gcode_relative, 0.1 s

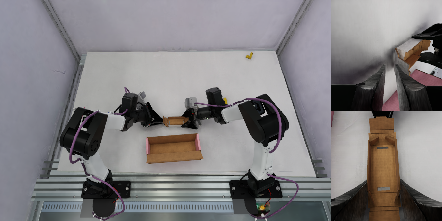R 307 -24 18, -1 94 -35, 100 1 0, 45. L 310 83 23, 41 -70 -58, 5 -62 78, 14. Camera -167 21 946, 50 4 -87, 0 -100 -4

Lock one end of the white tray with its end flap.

T1 G91 G1 X0.0 Y0.0 Z0.0 A0.0 B0.0 C0.0 S34.3
T2 G91 G1 X0.9 Y-1.3 Z0.0 A0.0 B0.0 C0.0 S15.7
